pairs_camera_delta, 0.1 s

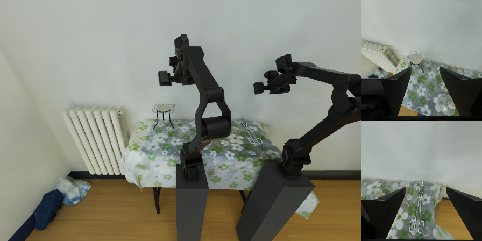R 499 -166 796, -2 22 98, 100 -2 2, 86. L -20 -183 662, -22 11 97, 97 -12 23, 60. Camera 520, 0 -87 -49

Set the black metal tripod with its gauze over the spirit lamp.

R: position x=+0 y=+0 z=+0 grip=+1 | L: position x=-13 y=-9 z=-10 rotation rx=+1.2 ry=-2.3 rz=-1.3
